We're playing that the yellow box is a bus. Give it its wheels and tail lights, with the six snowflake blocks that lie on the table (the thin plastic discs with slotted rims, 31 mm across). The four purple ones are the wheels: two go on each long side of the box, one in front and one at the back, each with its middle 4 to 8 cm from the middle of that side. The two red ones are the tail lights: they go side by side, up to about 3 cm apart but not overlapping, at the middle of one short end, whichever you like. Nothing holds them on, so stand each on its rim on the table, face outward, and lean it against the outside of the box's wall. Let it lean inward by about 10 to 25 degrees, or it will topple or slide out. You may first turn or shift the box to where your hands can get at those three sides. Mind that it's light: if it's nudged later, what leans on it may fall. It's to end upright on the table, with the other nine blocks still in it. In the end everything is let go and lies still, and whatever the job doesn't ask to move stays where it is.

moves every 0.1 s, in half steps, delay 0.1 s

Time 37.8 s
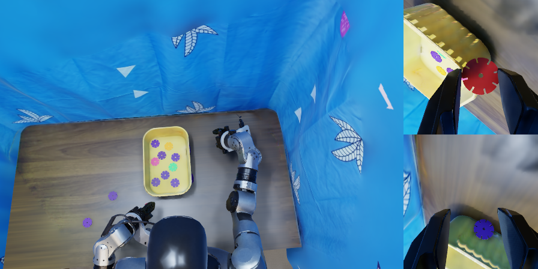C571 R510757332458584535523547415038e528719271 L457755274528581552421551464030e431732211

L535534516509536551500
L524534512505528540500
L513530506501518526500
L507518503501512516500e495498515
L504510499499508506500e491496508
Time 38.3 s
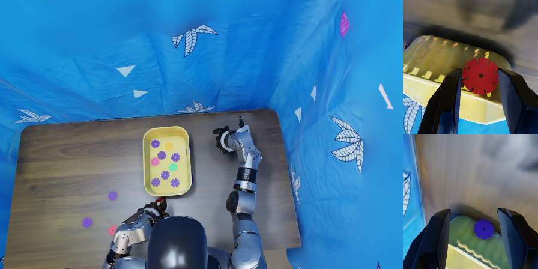C571 R510757332458584535523547415038e528719271 L463761278513584552404524486030e433737220

L504502501
L506498501
L506496501
L506496499
L506498499
L504498499
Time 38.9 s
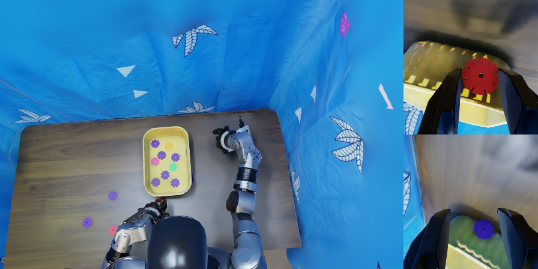C571 R510757332458584535523547415038e528719271 L462762278512585552403522487030e432737221

L504498499
L504498499
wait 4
L502506502
L502514502
L499524504502498502500
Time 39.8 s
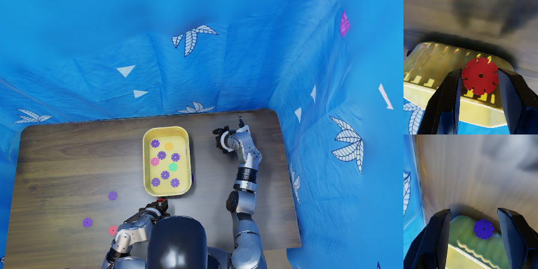C571 R510757332458584535523547415038e528719271 L463762278514584552403523489030e433737221

L495532505
L496530509
L496528509
L496522509
L496516511
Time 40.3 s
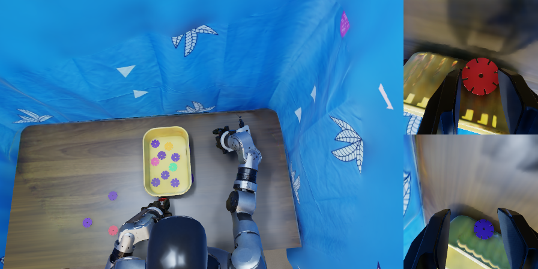C571 R510757332458584535523547415038e528719271 L464767280514584553404524489030e435738220

L496510509
L495508507
L496506503
L496504503
L496504501
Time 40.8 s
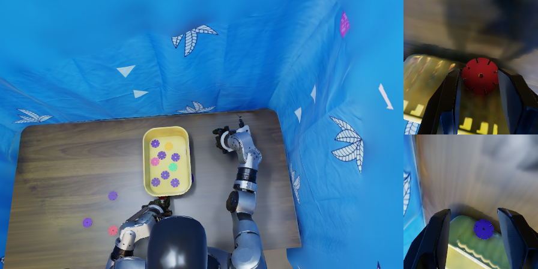C571 R510757332458584535523547415038e528719271 L464769281514584553403523488030e435738221

L496504501
L496502501
hold
hold
hold
L498502500500500500514
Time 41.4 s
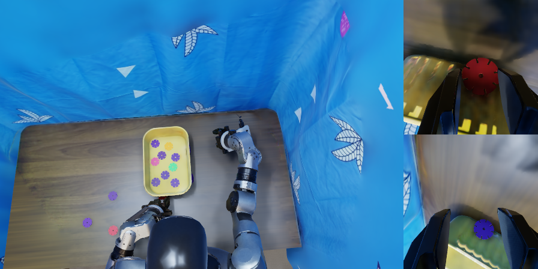C571 R510757332458584535523547415038e528719271 L464769281513584553403523488030e435738221

L498500500500500498508
hold
hold
L501496492
L501490484
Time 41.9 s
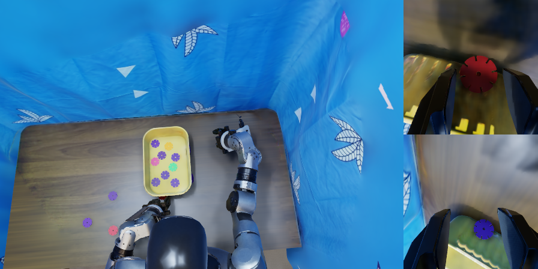C571 R510757332458584535523547415038e528719271 L463769281513584553403523488039e434738220

L484466466502500500500
L468448455504498501500
L424440473509492503500
L391440501515486503500
L360452511515472505500
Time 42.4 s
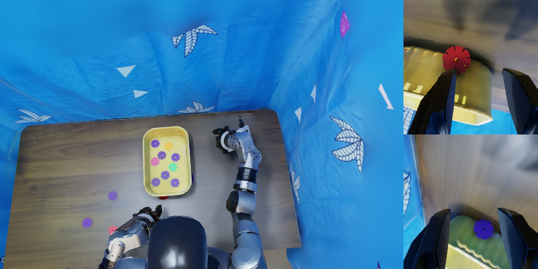C571 R510757332458584535523547415038e528719271 L454762274510584554403520486039e429732213

L349462507513460506500
L339478488505446507504
L335484475502438510500
L338498460494430511505
L344506449488426514500
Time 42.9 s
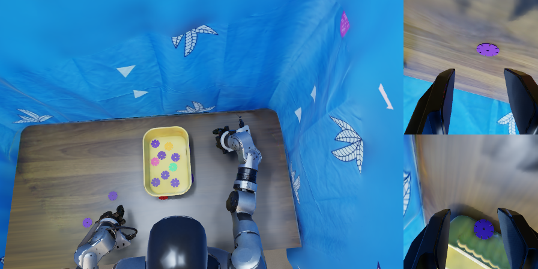C571 R510757332458584535523547415038e528719271 L426758272490582556410516459041e425722203

L369520450484432515500
L392530452482440515500
L427532468486458513500
L456532480490474510500
L477518488495486507500
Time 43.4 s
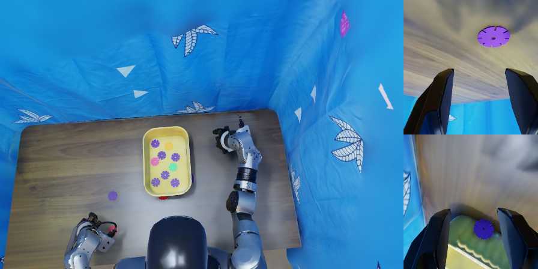C571 R510757332458584535523547415038e528719271 L401763263460584536437503423044e426723202

L486506492497492505500
L489498494
L491498497
L491498497
L491496497
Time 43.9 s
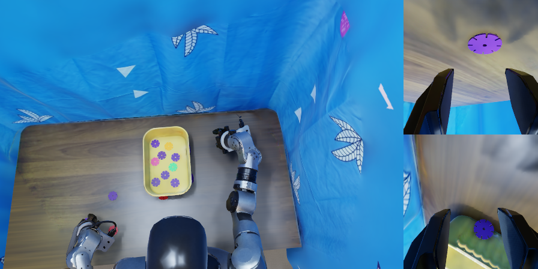C571 R510757332458584535523547415038e528719271 L399765262458584533440501420044e426724203

L493496497
L493498497
L495498497
hold
hold
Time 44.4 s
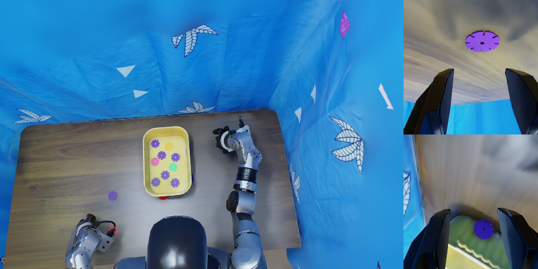C571 R510757332458584535523547415038e528719271 L398764261457584532441500420044e426724203

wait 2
L500510500
L502518500
L502530498
L504536497
L504534497
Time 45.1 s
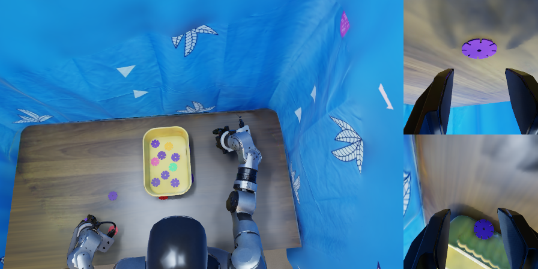C571 R510757332458584535523547415038e528719271 L398766261456584532441500419044e427724203

L504528499
L504520501
L504514501
L504508501
L505506503
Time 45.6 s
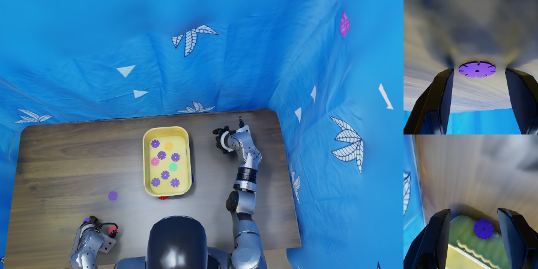C571 R510757332458584535523547415038e528719271 L398771260456584532441499419044e429726203

L505504503
L504504501
L504504501
L504504501
L504504501
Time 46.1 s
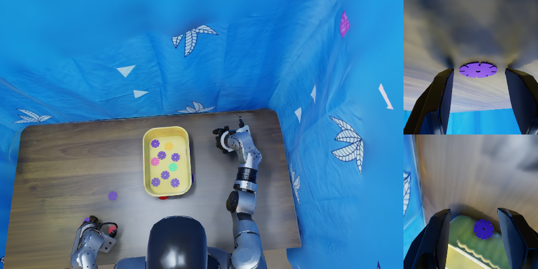C571 R510757332458584535523547415038e528719271 L398772261456584532441500419044e429726203

L504504499
L504504499
L504504497
L504504497500502498495
L504504497500502498495
L504504497500500498492
L504502497498500498492
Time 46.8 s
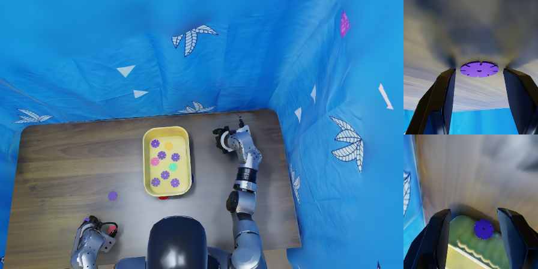C571 R510757332458584535523547415038e528719271 L398772261455583532441500419039e429726203

L504502497498500498492
L504504497498502498492
L502502500500500498492
L502502500500500500492
L502502498500500500495
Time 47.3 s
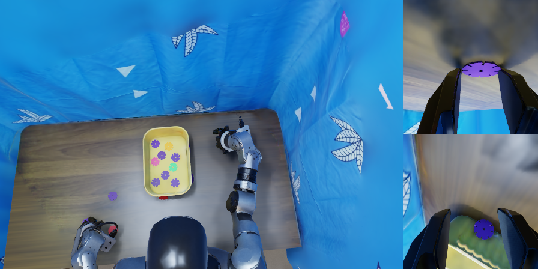C571 R510757332458584535523547415038e528719271 L398772261455584532441500419031e429726203

L502502498500500500495
L502484500500500498506
L500466500502498498500
L509442506518494478500
L517424515536488461500
